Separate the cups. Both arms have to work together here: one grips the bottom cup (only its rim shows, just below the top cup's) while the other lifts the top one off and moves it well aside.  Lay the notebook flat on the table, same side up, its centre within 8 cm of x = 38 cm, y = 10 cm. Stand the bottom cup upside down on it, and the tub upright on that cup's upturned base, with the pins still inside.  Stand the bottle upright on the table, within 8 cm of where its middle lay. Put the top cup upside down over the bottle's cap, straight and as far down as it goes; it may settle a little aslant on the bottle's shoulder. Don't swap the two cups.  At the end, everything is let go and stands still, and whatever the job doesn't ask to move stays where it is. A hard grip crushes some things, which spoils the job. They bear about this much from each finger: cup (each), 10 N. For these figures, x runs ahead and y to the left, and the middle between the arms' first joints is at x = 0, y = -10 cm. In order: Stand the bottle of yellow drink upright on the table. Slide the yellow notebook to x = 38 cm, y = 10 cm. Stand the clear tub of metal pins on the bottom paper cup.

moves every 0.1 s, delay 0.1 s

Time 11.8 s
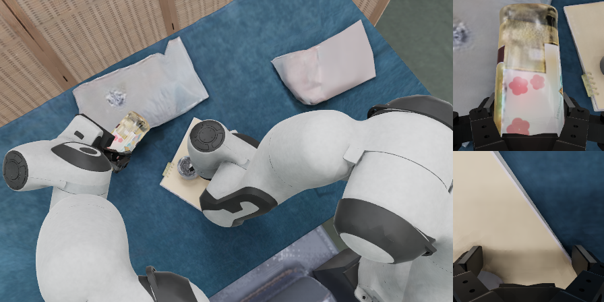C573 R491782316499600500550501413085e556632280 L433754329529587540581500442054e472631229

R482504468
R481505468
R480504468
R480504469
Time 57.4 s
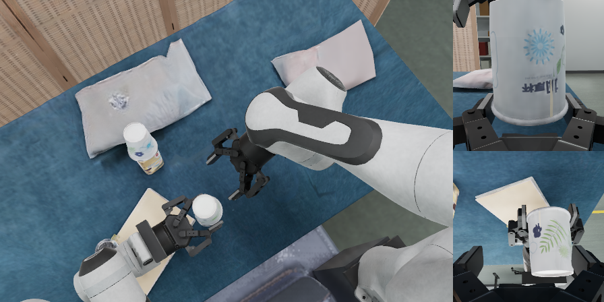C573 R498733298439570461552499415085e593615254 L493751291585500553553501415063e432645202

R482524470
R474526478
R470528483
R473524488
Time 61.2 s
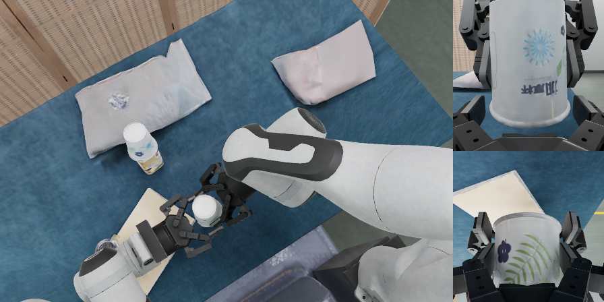C573 R489744288439570462553500415060e586616259 L493751291585500553553501415085e432645202

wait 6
L494505496
L488511493
L474512484
L461510476
L445508471497501505500
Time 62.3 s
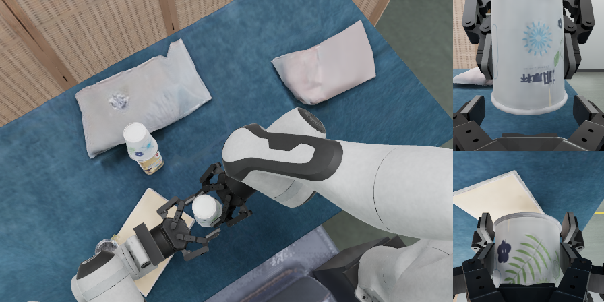C573 R489744288439570462553500415060e586616259 L490753289584501554554500416085e432645201

L433507470494500510500
L424507469489501517500
L420507469486502521500
L419506469485503523500
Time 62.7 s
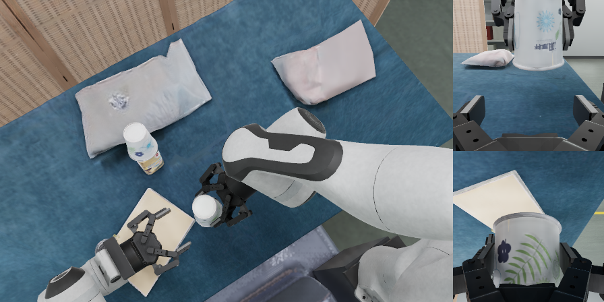C573 R489744288439570462553500415060e586616259 L471756281583513555556500417085e435641196

L420506469484503524500
L420508469483503525500
L420512469483502525500
L421515470483502525500
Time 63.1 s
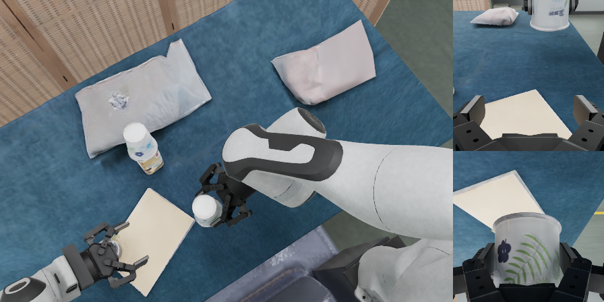C573 R489744288439570462553500415060e586616259 L447757273577539551555501416085e445632195

L422516472483502525500
L433515477485502521500
L443513481487502518500
L464511488491501511500
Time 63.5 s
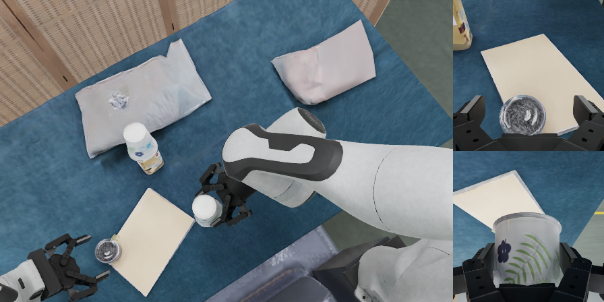C573 R489744288439570462553500415060e586616259 L423759264563565542554501416085e450628195

L479511492494501506500
L490510495497501503500
L493510495497502502500
L494510496497502502500
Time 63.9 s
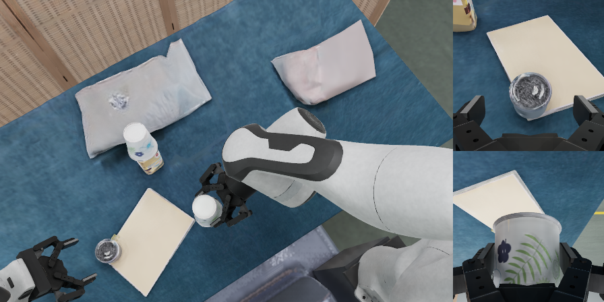C573 R489744288439570462553500415060e586616259 L419759263561568540554501416085e450628196

L494510496497502502500
L494508497
L496507499
L497505501
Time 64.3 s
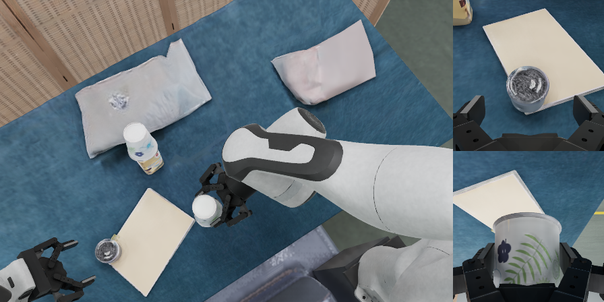C573 R489744288439570462553500415060e586616259 L418761262560571537553500415085e450628196

L498504501
L499503501
hold
hold
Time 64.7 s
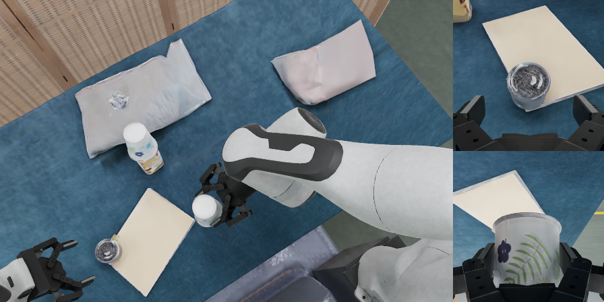C573 R489744288439570462553500415060e586616259 L418762262560571537553500415085e449629196

hold
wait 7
L509508505
L517518509
L525527514
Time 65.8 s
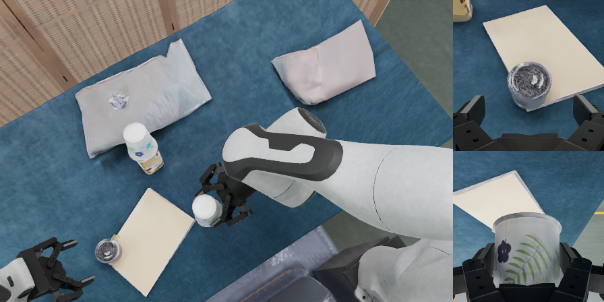C573 R489744288439570462553500415060e586616259 L418763263560571537553500415085e448630197

L531534519
L528530518
L522524515
L514516510503498499500
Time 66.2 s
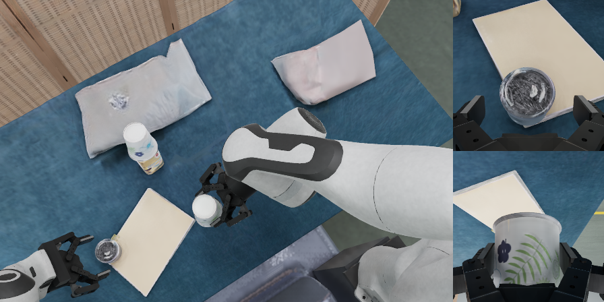C573 R489744288439570462553500415060e586616259 L426772267561572535552498414085e445632199

L508510507503498500500
L504505505503498500500
L503503504503499501500
L503502504503499500500
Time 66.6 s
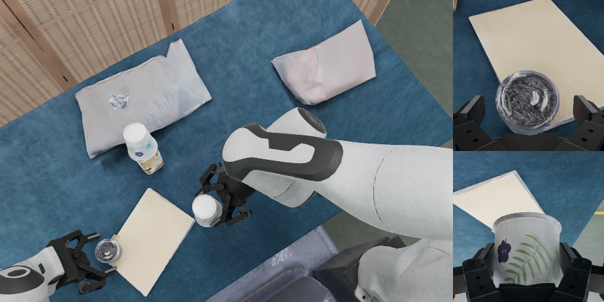C573 R489744288439570462553500415060e586616259 L427774268561571535553498415085e444633200

L503502504503499500500
L503502504503499500460
L503502504503499500460
L503502503503500500460
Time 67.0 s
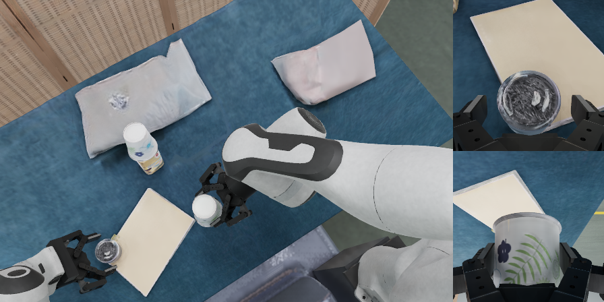C573 R489744288439570462553500415060e586616259 L427774268560571536553498415076e444633200

L503502501502500500460
L502501500501500500468
L500500500501500500476
L500500499501500500476
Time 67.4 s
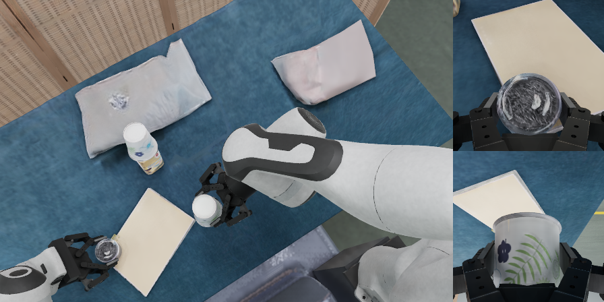C573 R489744288439570462553500415060e586616259 L428774269560570538553500415053e444633200

L500500499500500500476
hold
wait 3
R490506496 L500490499
R480511493 L500480499
